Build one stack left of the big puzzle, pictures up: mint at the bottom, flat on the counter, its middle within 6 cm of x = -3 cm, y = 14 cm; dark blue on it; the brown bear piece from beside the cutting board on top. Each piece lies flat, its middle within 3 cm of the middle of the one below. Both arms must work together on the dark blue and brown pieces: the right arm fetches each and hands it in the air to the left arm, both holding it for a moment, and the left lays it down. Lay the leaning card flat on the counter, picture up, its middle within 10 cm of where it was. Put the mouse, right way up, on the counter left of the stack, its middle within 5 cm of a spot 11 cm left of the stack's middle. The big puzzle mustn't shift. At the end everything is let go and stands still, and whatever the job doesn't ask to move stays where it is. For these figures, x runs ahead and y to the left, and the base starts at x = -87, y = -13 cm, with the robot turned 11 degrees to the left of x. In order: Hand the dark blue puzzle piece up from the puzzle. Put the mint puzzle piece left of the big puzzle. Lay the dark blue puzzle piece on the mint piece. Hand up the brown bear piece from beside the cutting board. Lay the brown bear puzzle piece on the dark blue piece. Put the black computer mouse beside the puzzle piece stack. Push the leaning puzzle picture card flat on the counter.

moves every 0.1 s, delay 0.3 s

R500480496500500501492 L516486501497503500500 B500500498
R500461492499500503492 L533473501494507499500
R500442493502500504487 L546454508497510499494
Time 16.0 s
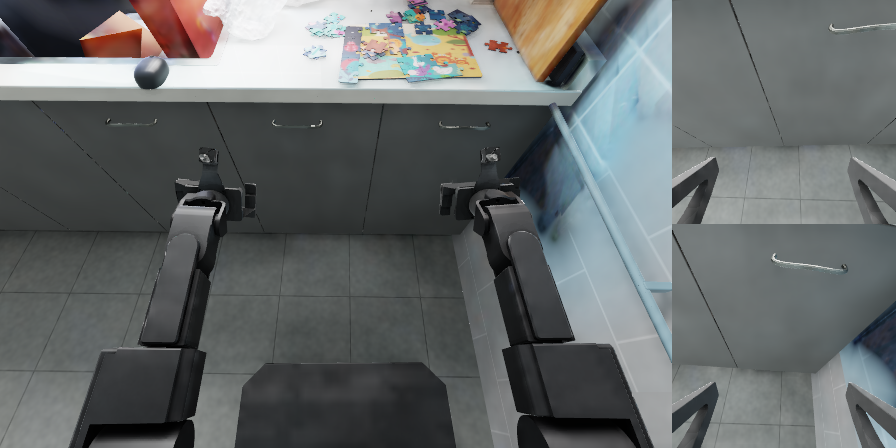C560 R571631350506556583599488501097e579607233 L442631349493557582599512500099e434607233

R503441492502500502492 L549448512499509498494
R503443492502500502488 L549450510499509497493
R503442493503501503492 L547455507497510497500
R503439495503501503487 L546455507497510498494
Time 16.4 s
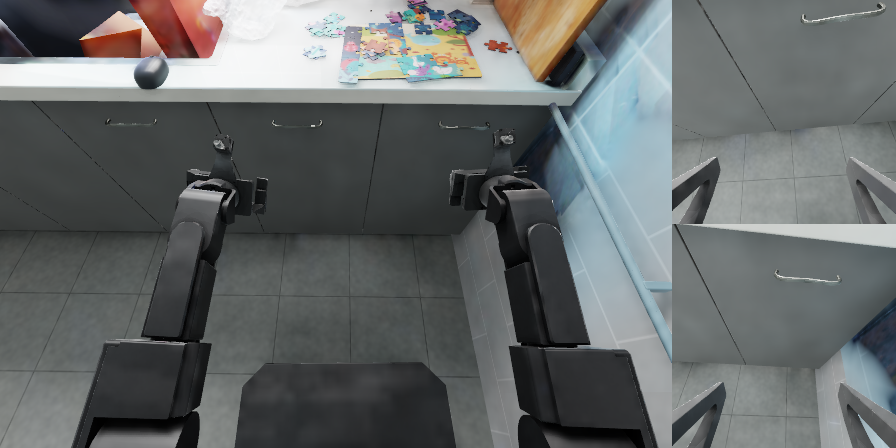C560 R570614346503559580600494501081e579607233 L456620349501567575599511488092e437607239

R503437496503500502492 L546454508498509498500
R504437495504500502488 L549455506497509497494
R504439494503501502492 L549457505496510497500
R503460497503501501500 L543459506498509497494
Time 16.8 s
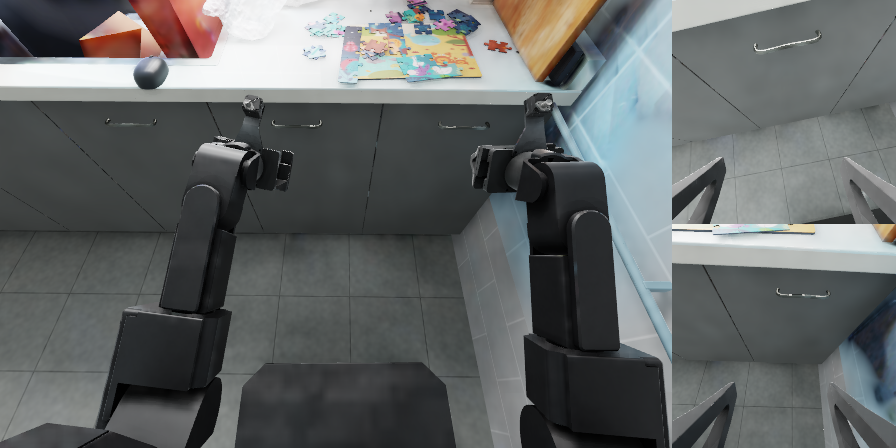C560 R570597343500561579600498501066e580606236 L469608350509573568597509478085e442605249

R501479502505500500500 L536464505499507497500e507487532
R502498499 L531472503498506498500e501487528
R502501499e510497498 L519481503500505501500
R502502498e511497498 L514484503500504499500
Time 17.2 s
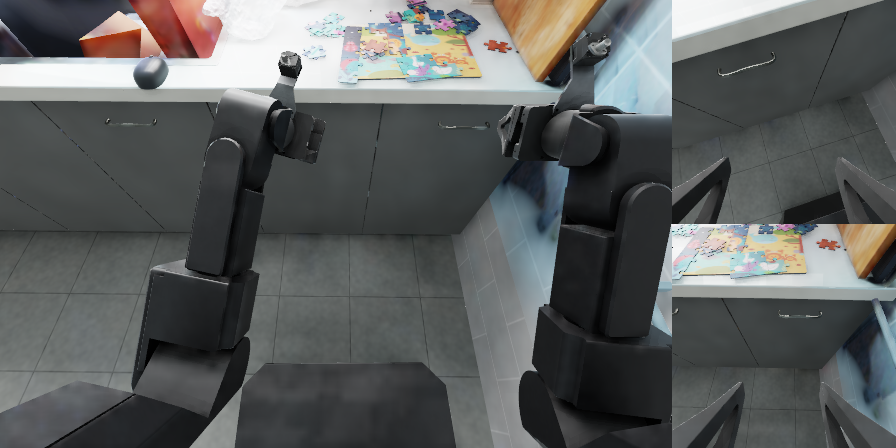C560 R571581342500558581600500500058e582605243 L486596351519578560594502467078e448602261

R500502498 L515488500498503499500
R497503498 L516486502499503499500e495489519
R497502499 L517486502499504499500e492488519
R498501499 L510491502500504502500
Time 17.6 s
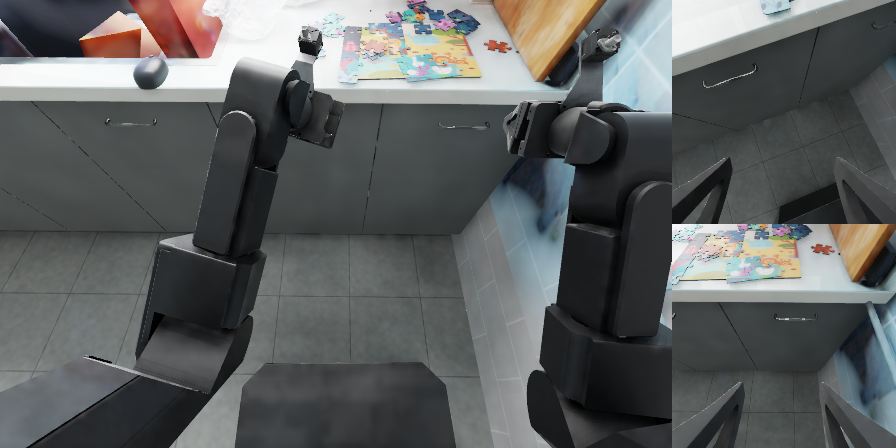C560 R572581342501558581600500499058e584604243 L492589352522579557593501463078e448598269

L505494502
Re509497500 L508495500499502500500e477484518
Re510496500 L505493502500503502500e475481521
R502499500 L502492504500502503500
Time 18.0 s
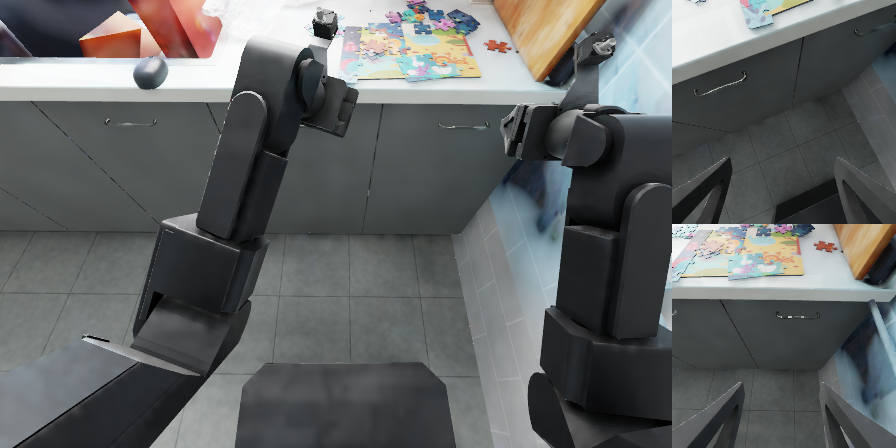C560 R571582341500558581600500500058e584604242 L497586352524580555592499460078e446594274

L506495501
L504497501
hold
hold
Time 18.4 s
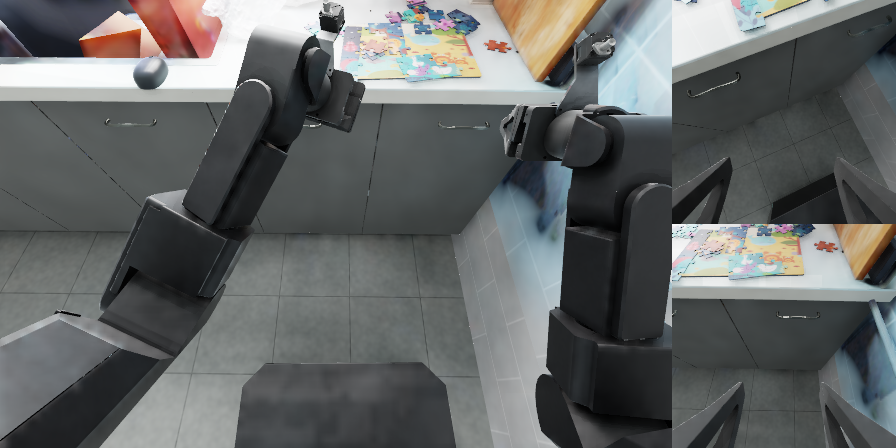C560 R571582341500558581600500500058e586603242 L499584352524581554591500459078e440590280

hold
hold
hold
B505501500
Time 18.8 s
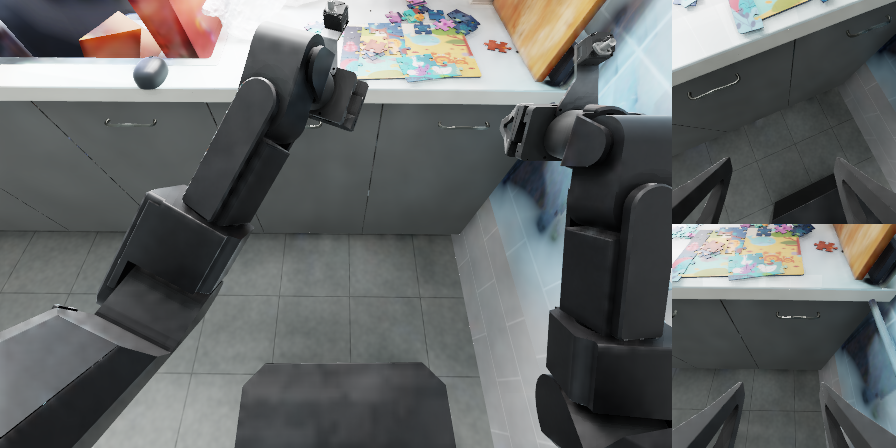C560 R571582341500558581600500500058e586603242 L499584352524581554591500458078e439589281

B510502500
B515502500
B519503500
B520504500
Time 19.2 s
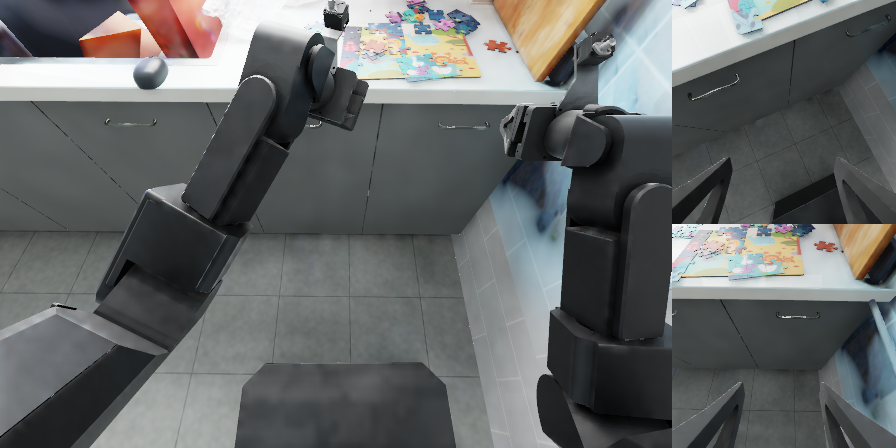C560 R571582342500558581600500500058e586603244 L499584353524581554591500458078e439588283

B520505499
B520505499
B520505500
B520505500
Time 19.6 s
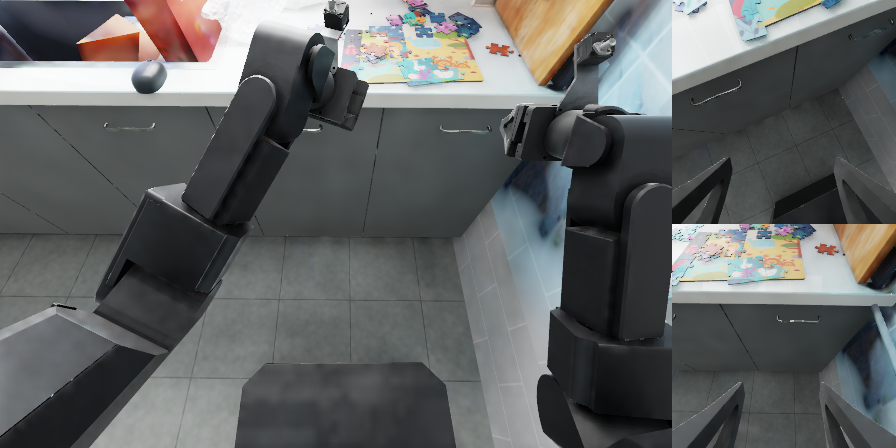C560 R572579341500558581600500500058e587601242 L499581352524581554591500458078e440586281

B520505499
B520505499
B520504500
B520504500
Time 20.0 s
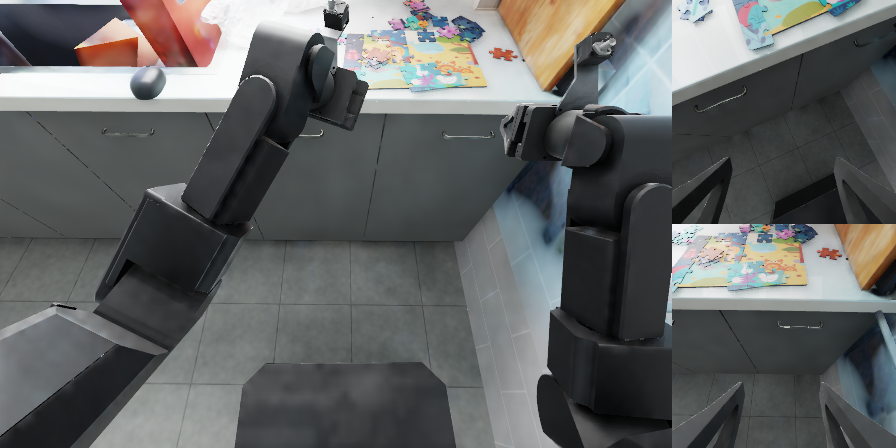C560 R570579342499558581600500501058e585601243 L497582352524581554591500459078e438586281

B520504500
B521505499
B521505499
B521505500
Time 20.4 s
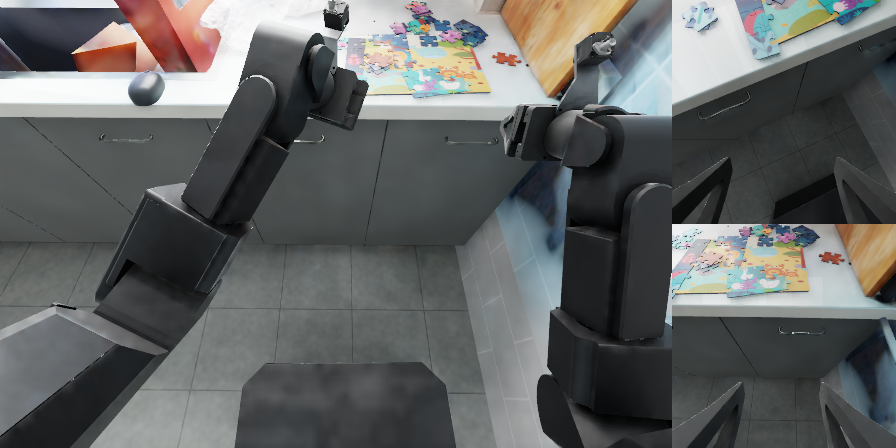C560 R570582342499558581600500501058e586604244 L498585353524581554591500459078e438589281

B520505500
B520505499
B520505499
B520505500
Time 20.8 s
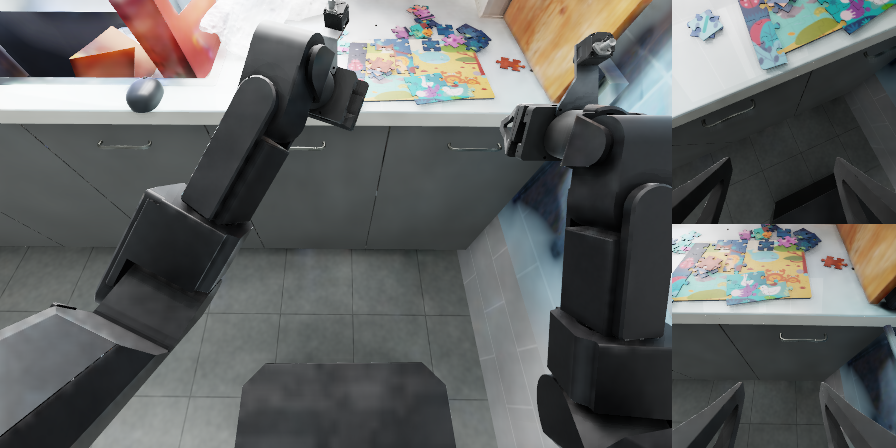C560 R569580340500558581600500499058e584602241 L497583352525581554591500458078e437587281

B520505500
B520505500
B520504500
B520504499
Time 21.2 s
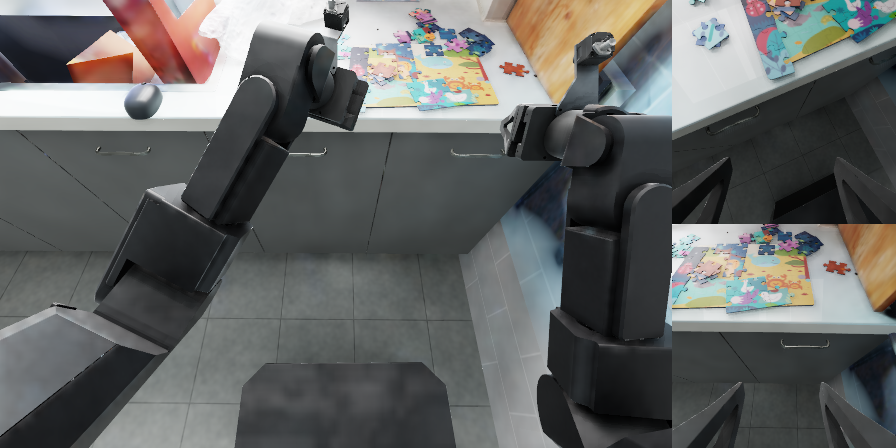C561 R571583341499558581600500501058e586605242 L498585352524581554591500459078e439590280

B520504499
B520505500
B520505500
B520505499
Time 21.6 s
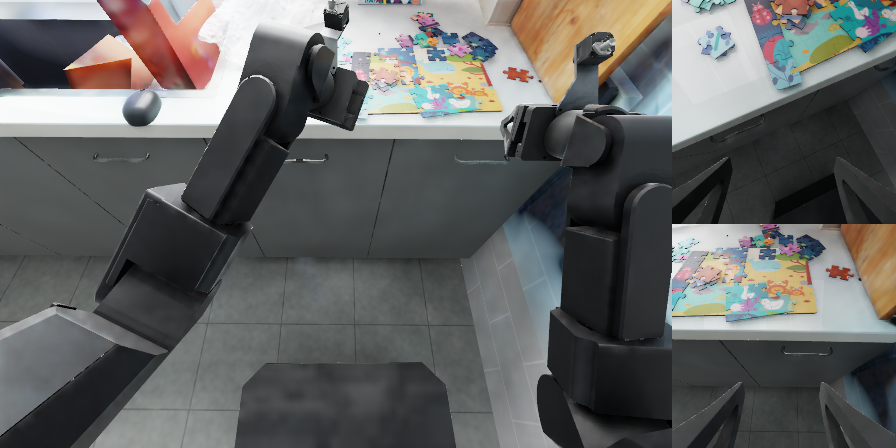C560 R573583343499558581600500501058e589604244 L501585354524581554591500459078e441589282

B520505499
B520505500
B520505500
B520505499
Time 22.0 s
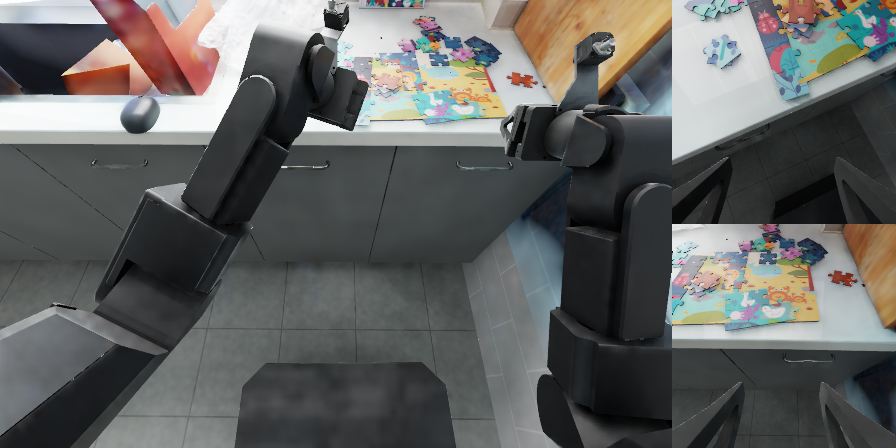C560 R567581342499558581600500501058e583602243 L494583352524581554591500459078e435588280

B520505499
B520505500
B520504500
B520504500
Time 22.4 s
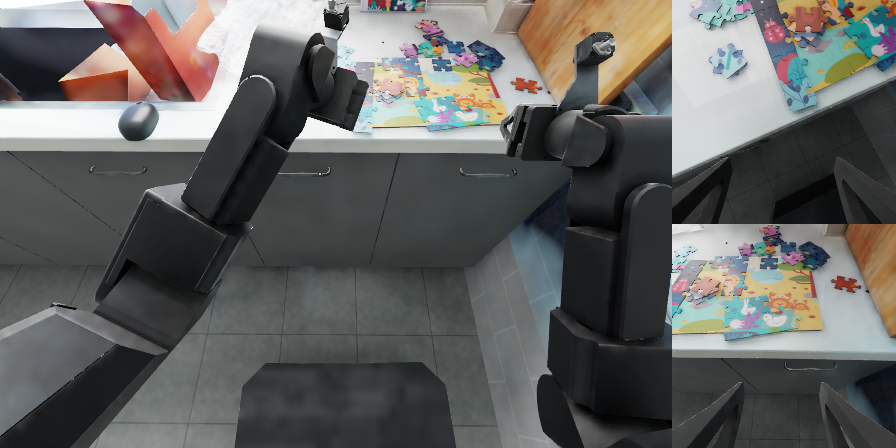C560 R573581342501558581600500499058e588602244 L501583354525581553591500457078e441587283

B520504499
B520505499
B520505500
B520505500
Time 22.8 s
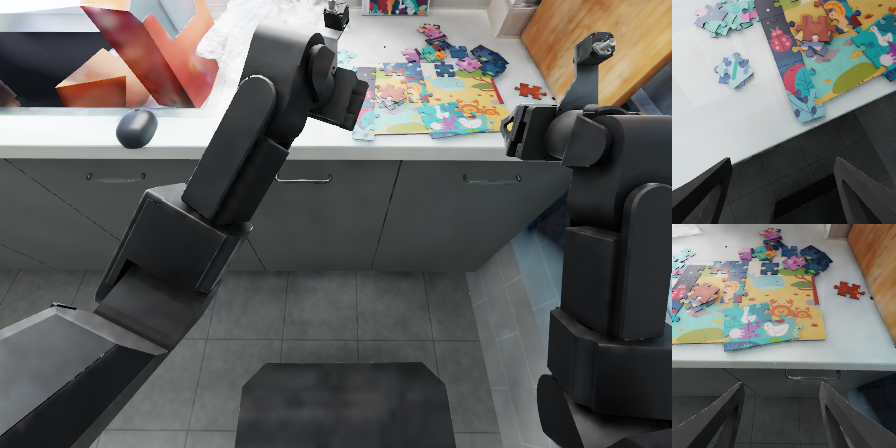C561 R572583342500558581600500500058e587604243 L499585352524581554591500459078e440589281

B520505500
B520505499
B520505499
B520505500
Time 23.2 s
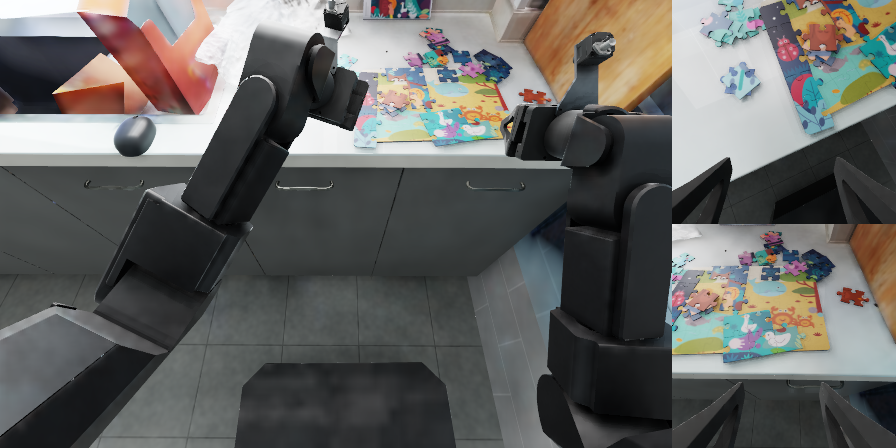C560 R574582343500558581600500500058e590604244 L502585354524581554591500459078e442589283

B521505500
B521505499
B521505499
B520504500
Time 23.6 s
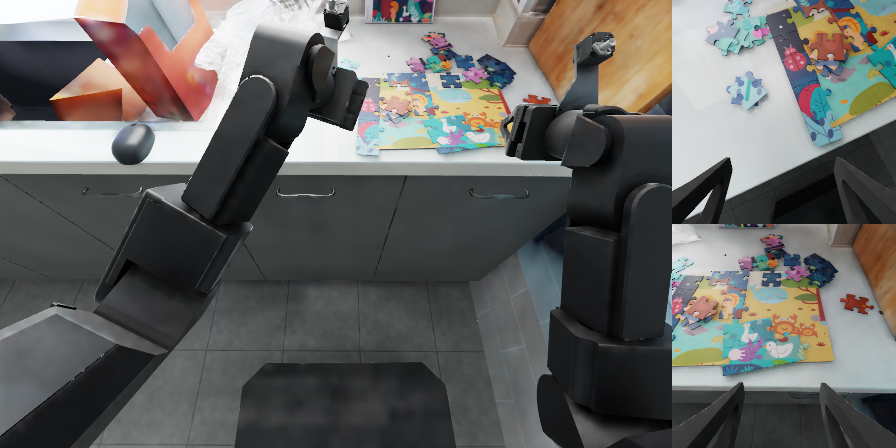C560 R574582342500558581600500500058e588604243 L501584354524581554591500458078e441589282

B520504500
B520504499
B520505499
B520505500
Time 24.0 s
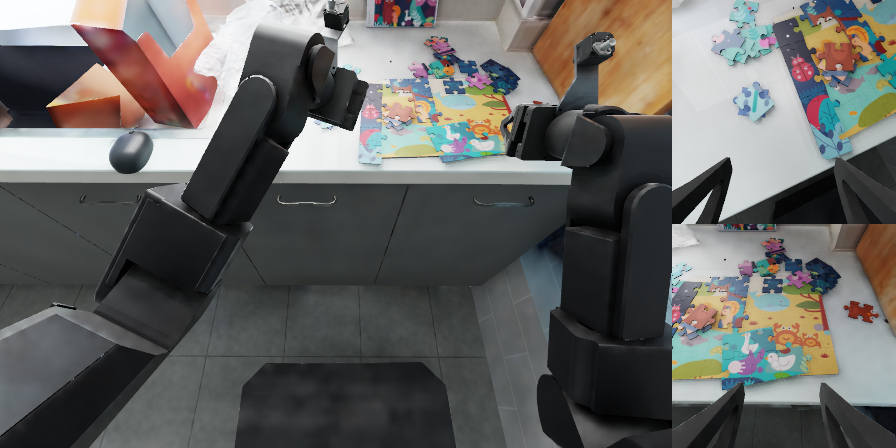C561 R571582340499558581600500500058e586603241 L498584350524581554591500459078e439588279

B520505500
B520505499
B520505499
B520505500
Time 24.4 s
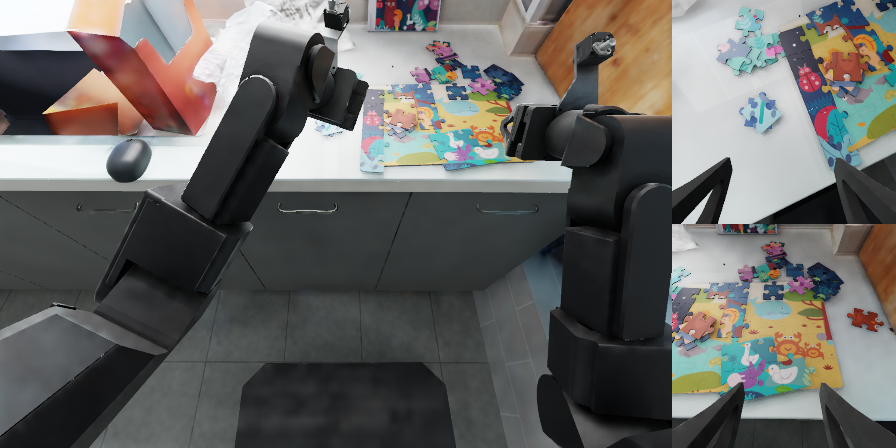C560 R571581342500558581600500499058e585603243 L498584354525581554591500458078e438588283

B520505500
B520505500
B520505500
B520505499
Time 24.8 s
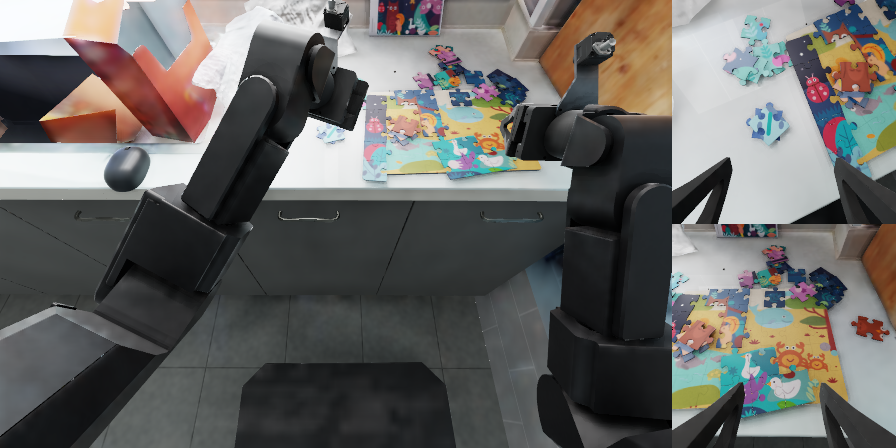C561 R570581342499558581600500501058e586603243 L498583352524581554591500459078e438588280

B520504499
B520504499
B520504500
B520505500
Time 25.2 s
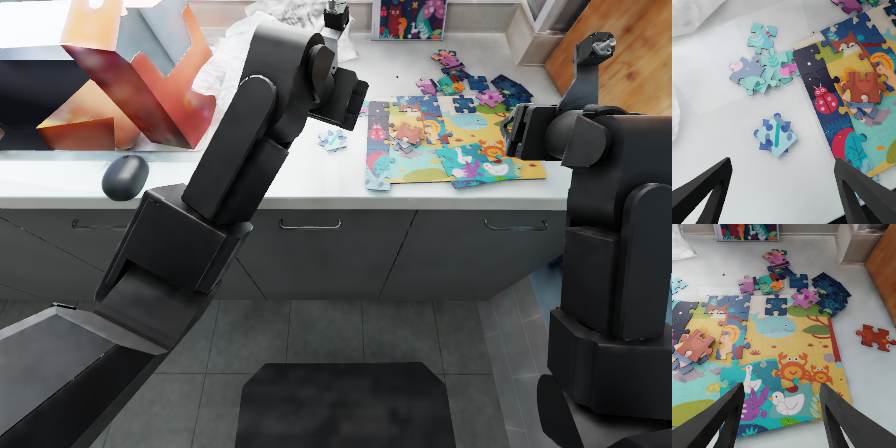C561 R568580342499558581600500501058e584602243 L495583352524581554591500459078e436587280

B520505499
B520505499
B520505500
B520505500
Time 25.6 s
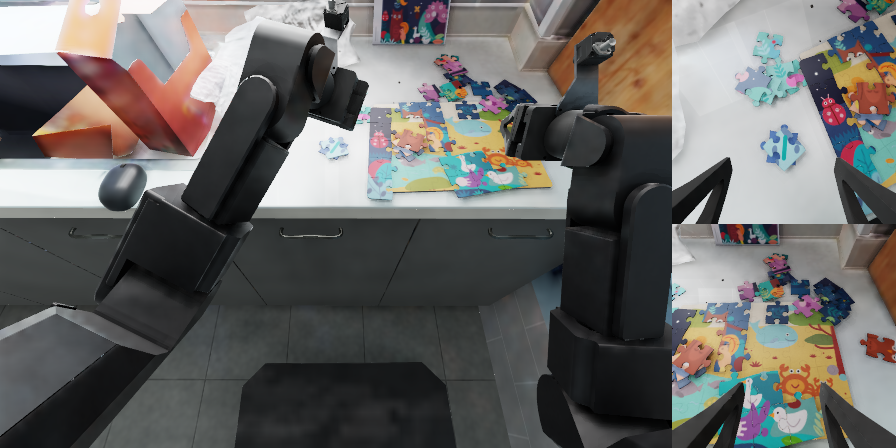C560 R570581340500558581600500500058e585602241 L498583351524581554591500458078e438588280

B521505499
B521505499
B521505500
B520505500
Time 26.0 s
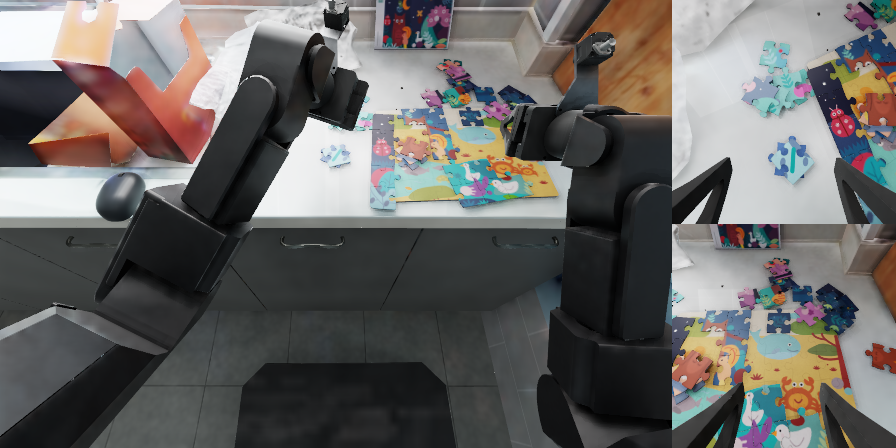C561 R573583340500558581600500500058e587604242 L500585351524581554591500458078e440589280

B520505499
B520504499
B520504500
B520504500
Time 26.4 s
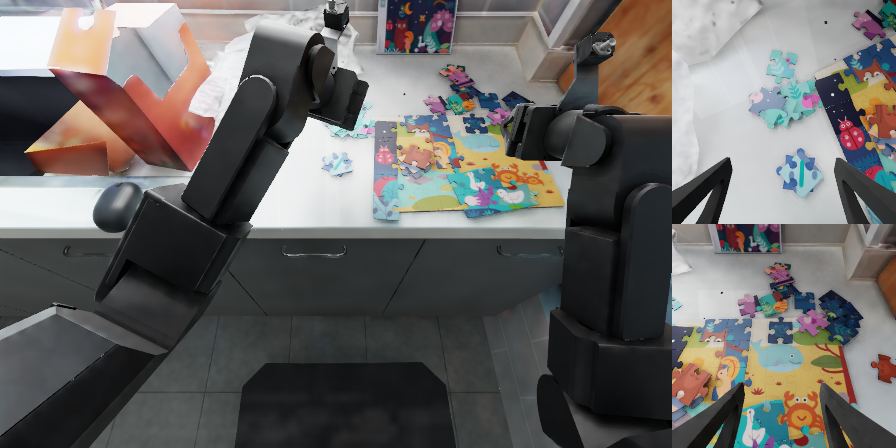C560 R575583344500558581600500500058e590604246 L503585356524581554591500458078e443590284

B520505499
B520505499
B515504500
B510503500
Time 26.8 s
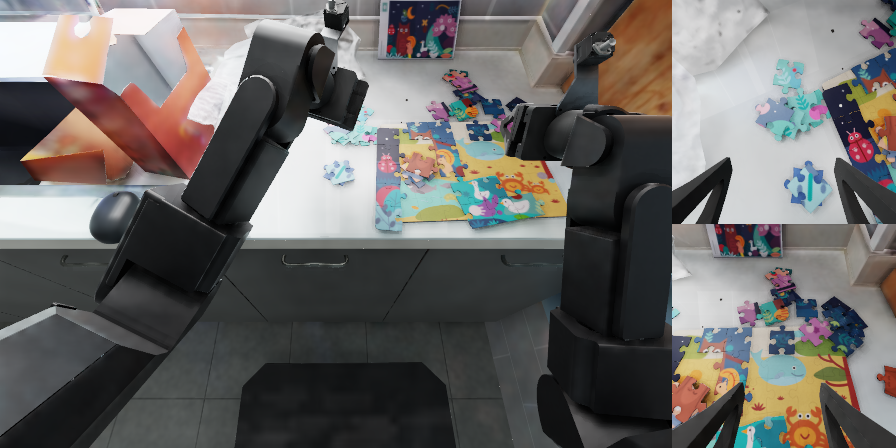C560 R571580343500558581600500500058e586601244 L499582354524581554591500458078e439586282

B506502500
hold
hold
hold
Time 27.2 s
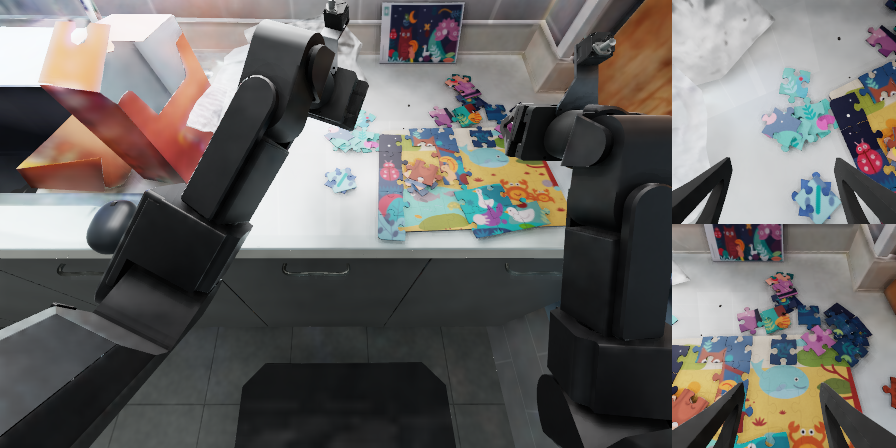C561 R568577340500558581600500500058e583598242 L496579351524581554591500458078e436584280

hold
R500508512498500500500 L506504510501503499500
R501517524497500500500 L513507519501505499500
R501525532495501500500 L513511525500504500500
R501519522495501500500 L512506517e499487514
R500520519496501500500 L515508517500503500500e500485516
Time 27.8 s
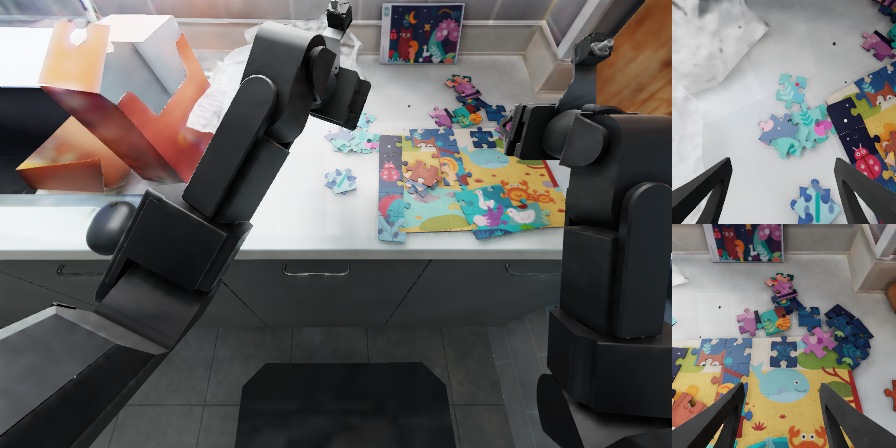C561 R569580345500559580600500500058e583598244 L498581356527579554589500455078e436582282

R499522522497501500500 L518510524502506501500
R498524521496500500500 L511512526500504501500
R497523512497500500500 L513514525499504501500
R498521505 L520512523500506500500
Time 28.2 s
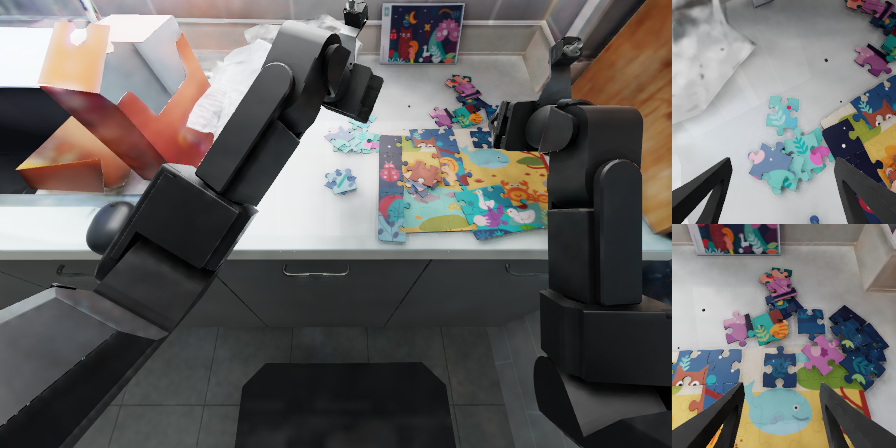C561 R570587352501562578600500499058e583597247 L504583363532578554586500449078e438578286

R497520502 L519511522500505500500
R496516500 L510507514
R496513498 L506510509
R496509498 L507511508500502500500
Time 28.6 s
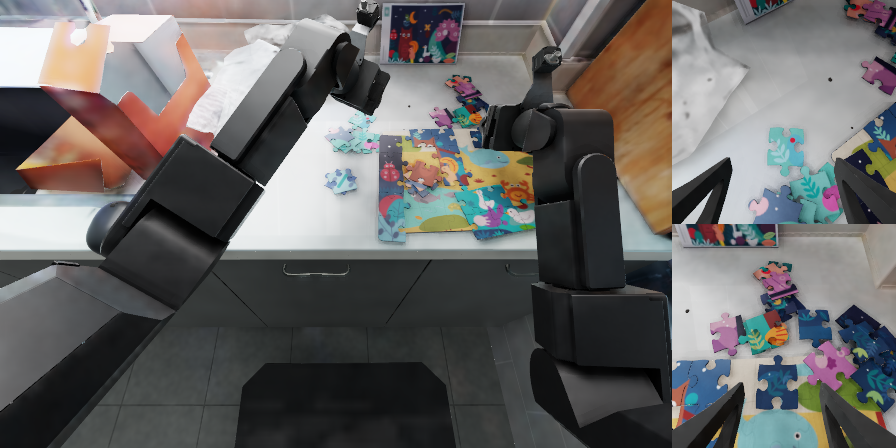C561 R570592356501562578600500499058e582597249 L510588373536577553582500443078e441573291

R496507498 L509512506
R496507498 L506507505
R497506498 L505505503e500494504
R499504499 L504504501e498495503
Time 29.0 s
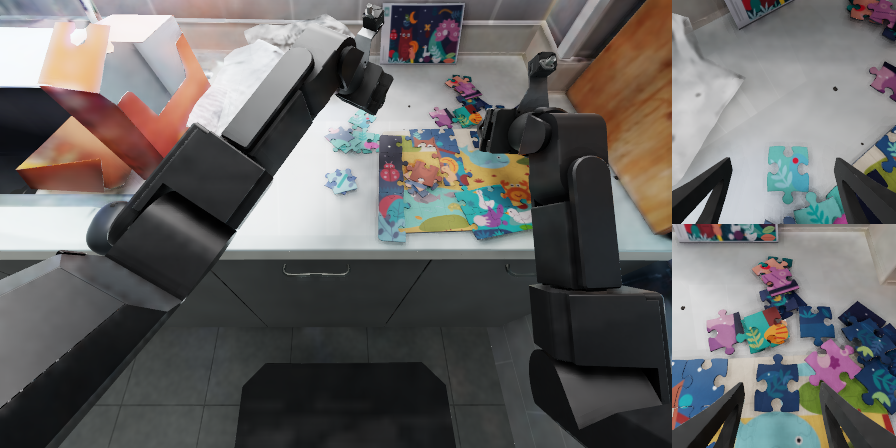C561 R570593356501563578600500499058e582597249 L511592376537577552582500442078e442572293

L501506501
L499508501
L499509501
L499508500
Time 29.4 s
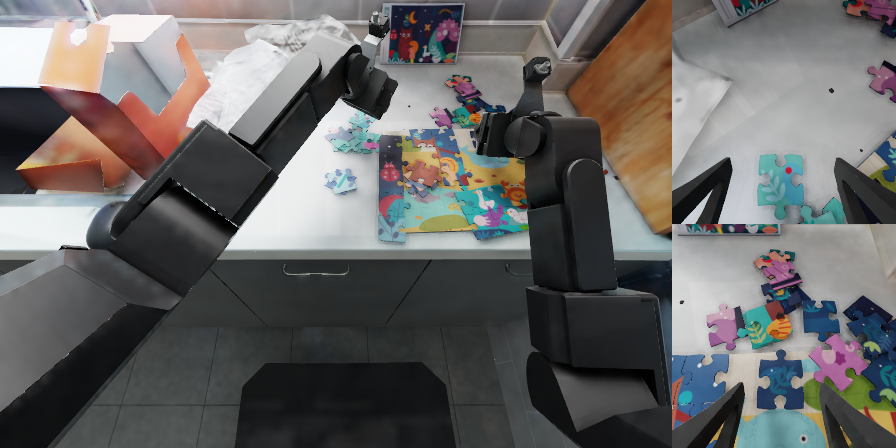C561 R569595356501564577600500499058e582597249 L514594376538577552581500441078e443571294

L499507499
L500504499
L500503499
L500503499
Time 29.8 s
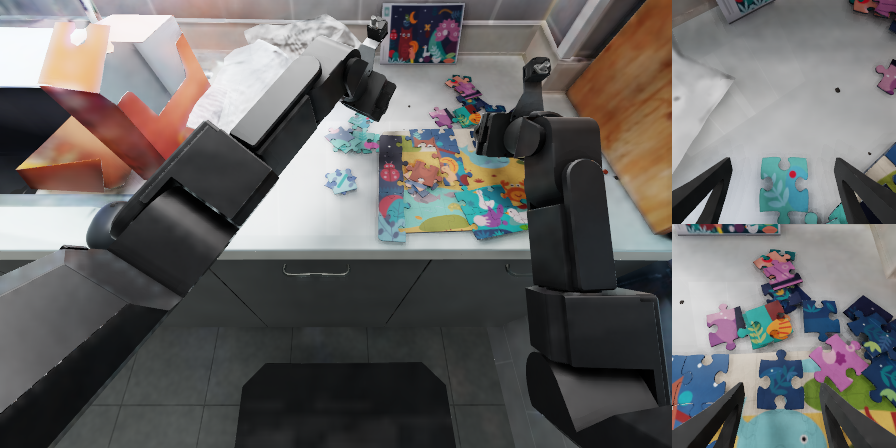C561 R569595356501564577600500499058e581597249 L513596377538577552581500442078e443571294

L500503499
L500502499
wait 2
R500503499 L500504499
R499507499 L499508499500501500500
R499510499 L499513498
R499510499 L498515497
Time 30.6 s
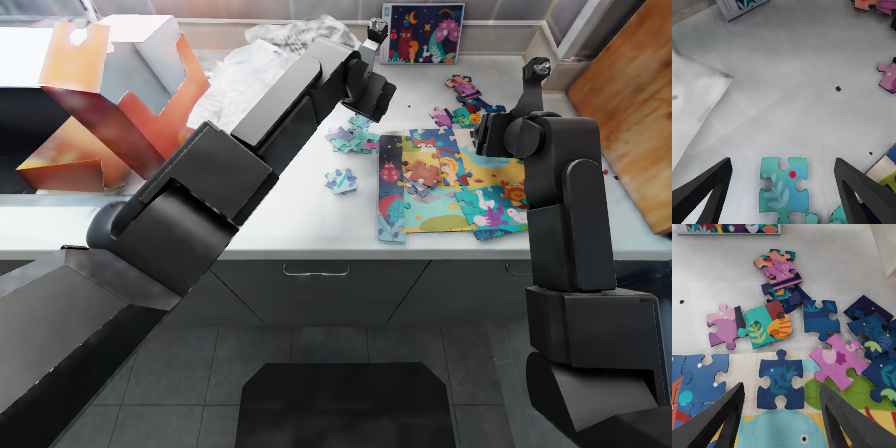C561 R569596356501563577600500499058e581598248 L514596377538576552581500441078e443571294

R500505499 L497512496
R500505499 L498510497
R500505500 L498510499
R500505500 L497510499
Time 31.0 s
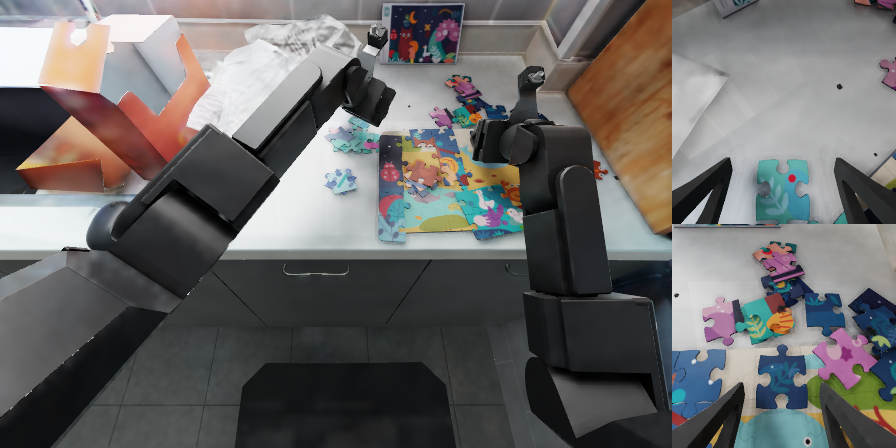C561 R569599356501564577600500499058e581598247 L514599377539576552581500441078e443571293

R500506500 L498511498
R500506500 L498511498
R500505499 L499509498
R500503499 L499507497
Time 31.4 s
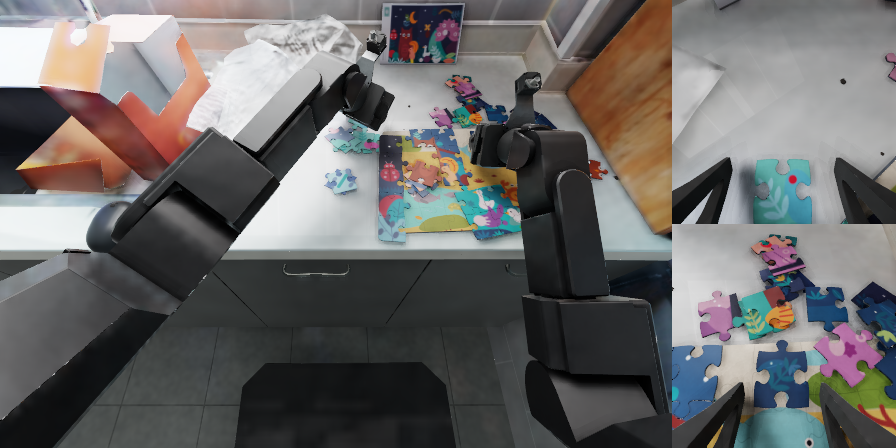C561 R569600356501564577600500499058e581598246 L513601377539576552581500441078e443572293

R500503499 L499505498
R500503499 L498505498
R500503499 L499505498
R500503499 L499505498
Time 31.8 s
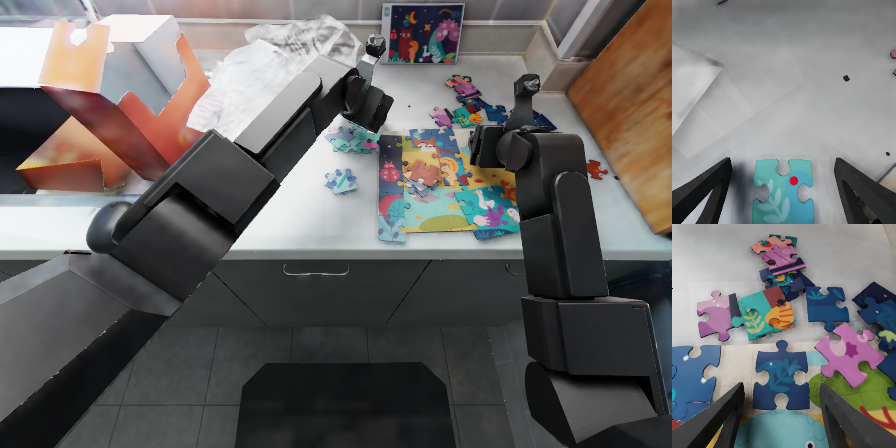C561 R569601356501563578600500499058e581598246 L513602377539576552581499441078e443572293

R500503499 L499505498
R500503500 L499505498
R500502500 L499505498
R500503500499500500495 L498505498500500501495
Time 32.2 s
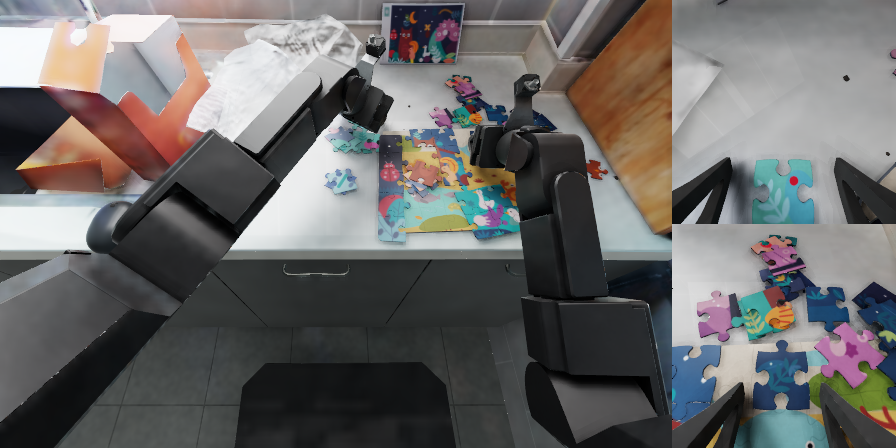C561 R569601356501563578600500499058e581598246 L513602377539576552581499441078e443572293

R500502500499500500495 L498505498500500501495
R501502499499500500492 L499505497499500501492
R501502499499500500492 L499505497499500500492
R502502499499501500492 L499504498499500500492
R503502499499501500492 L498505499499499500492
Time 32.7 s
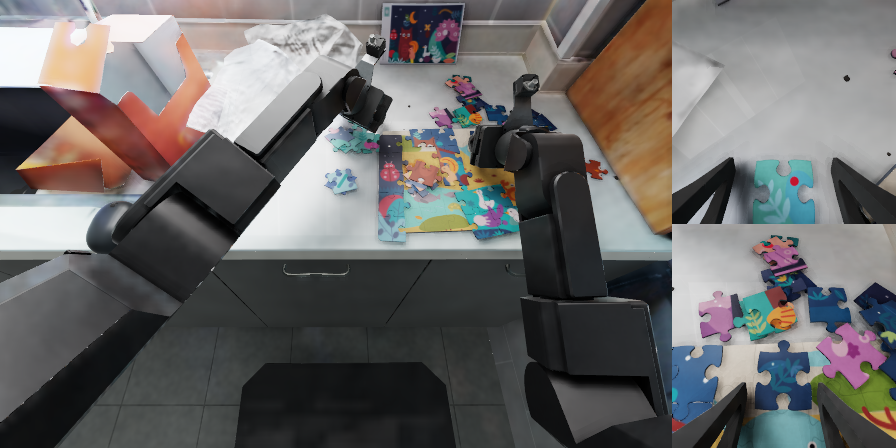C561 R568601356500563578600500500050e581598246 L514602377539576552580500440068e443572293

R503502499499500500492 L497504499499499500492
R503502500499500500492 L498505498499500501492
R503502500499501500492 L499504498499500500492
R503502500499501500495 L498504498499500500492
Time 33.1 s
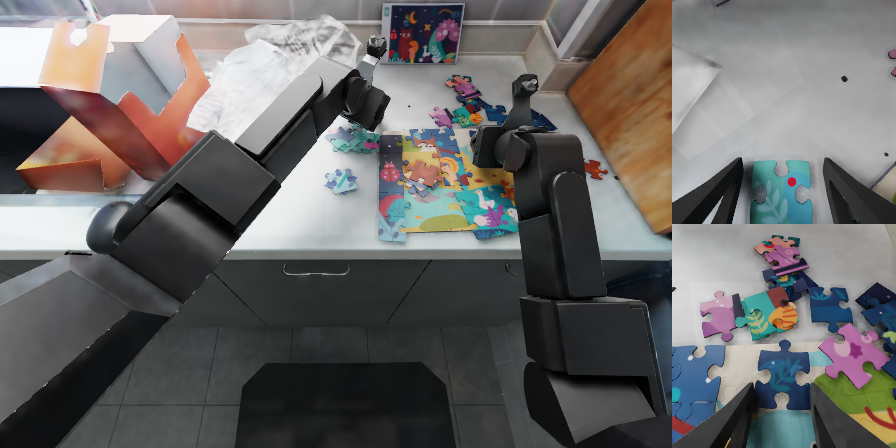C561 R568601356500563578600500499041e580598246 L514602377539576553581500441057e444572293

R502502499499500500495 L498504499499500500492
R502502500499500500506 L497504499499499500492
R503502500 L496504500499499501492
R503502499 L496504499499499501492
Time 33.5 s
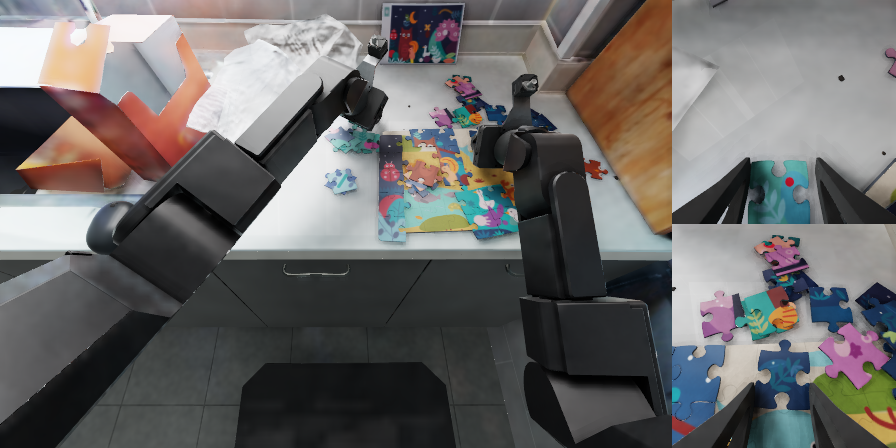C561 R568601356500563578600500499041e580598246 L514602376540576552580500440044e444572293

R503502500 L497504499499500501492
R503502500 L497504499499500501495
R503502499 L497504499499500501495
R503497502 L498499501499500501506
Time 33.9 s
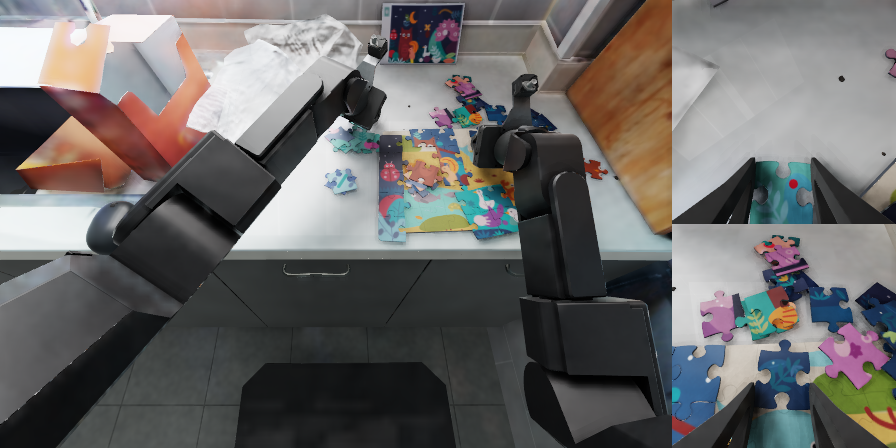C561 R568601356500563578600500499041e580598246 L514602376539576552580500440041e444572293

R502492504 L499494502
R499486502 L498487501
R496481500 L498480499
R490474497504495499500 L494471490
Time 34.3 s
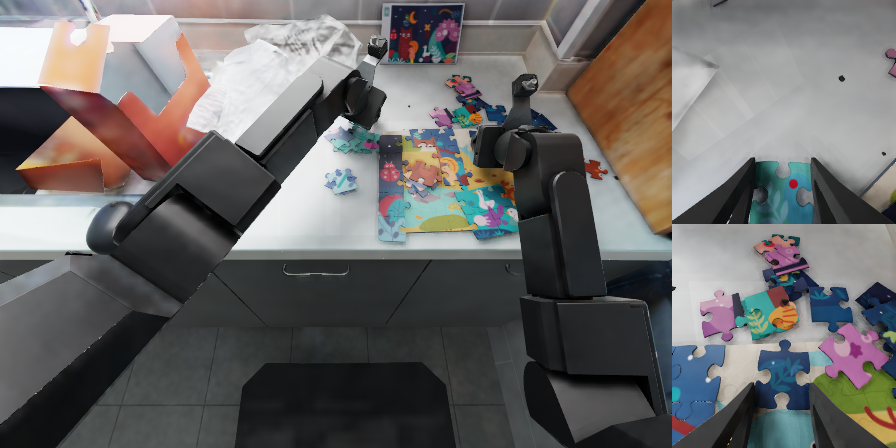C561 R568601356500565576600500499041e580598246 L514602376538577551580500440041e443572293

R484466496506490499500 L491464481503503497500
R484466494507488499500 L492470472504505496500
R491470495508488497500 L490477470504505497500
R492476494507488497500 L490480468503505497500
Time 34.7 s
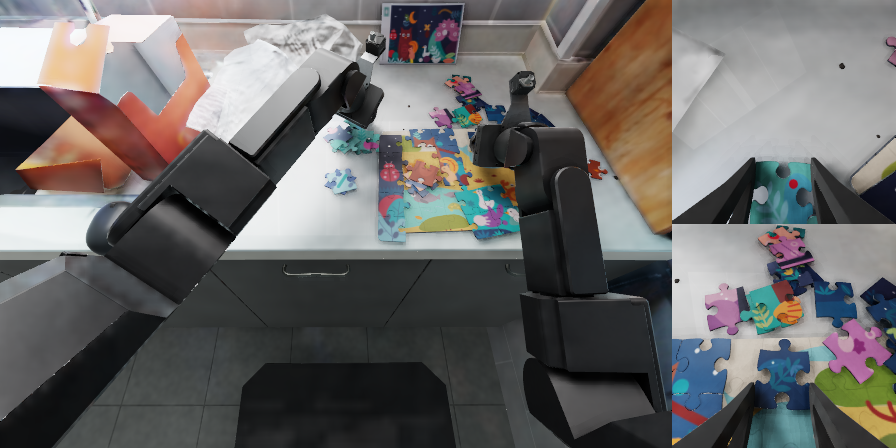C561 R563598353494566575600500508041e582598247 L510598369537579548579501439041e439574290

R491478494507489498500 L489481468503505496500
R489478494507489498500 L489480469504505496500
R489478494507488498500 L488482468504504497500
R493480496506492498500 L493483479503503497500
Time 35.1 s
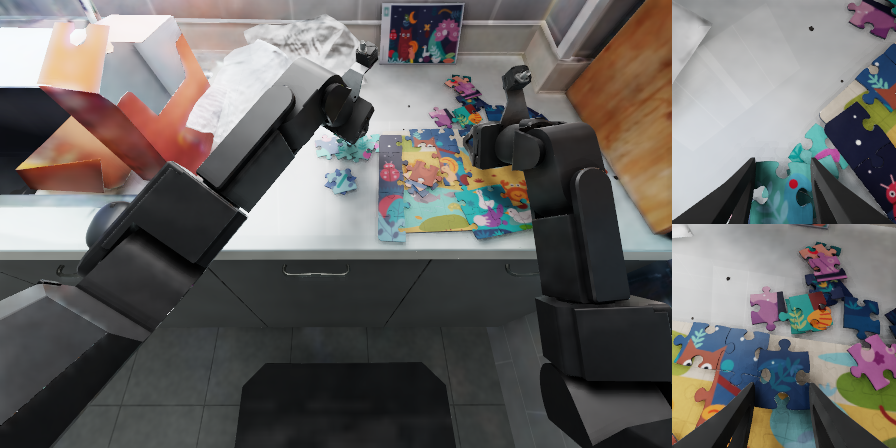C561 R560595351485564575598497522041e586596245 L506596357540579546576500435041e431579283

R494480496506492498500 L494483478503504497500
R488479494506489498500 L490483475503504497500
R489479493506489498500 L486485468503504497500e471499483
R492480495506492499500 L490487478503503498500e477495491
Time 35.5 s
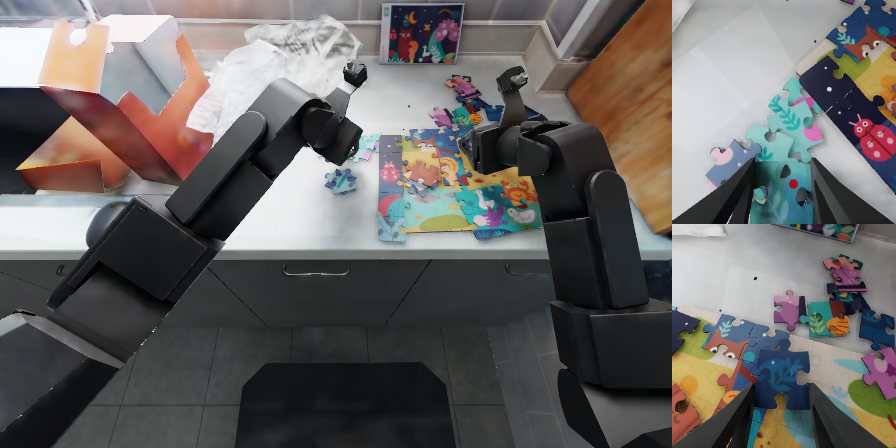C561 R556593349476563574594495534041e590595244 L502595346542579545573500431041e423582276

R491481495506491499500 L492485477504505499500
R487480493506488498500 L495488469502506498500
R488479493507488497500 L493490463502506498500
R492479496506492499500 L493490478502504498500
